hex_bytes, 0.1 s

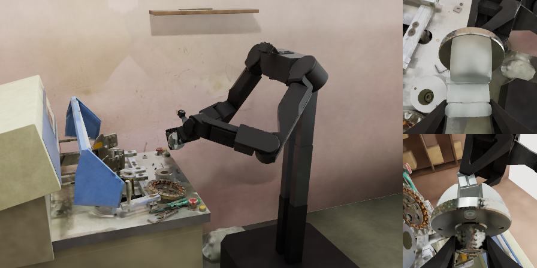R -126 682 1781, 5 -24 -97, -22 -95 22, 30. L -80 655 1704, -39 74 55, 81 -2 59, 42. Camera 834, 0 34 94, 100 0 0

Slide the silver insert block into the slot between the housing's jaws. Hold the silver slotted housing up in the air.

7FF8007FC800800800FFF8057FD8017FB7CC80BFFF
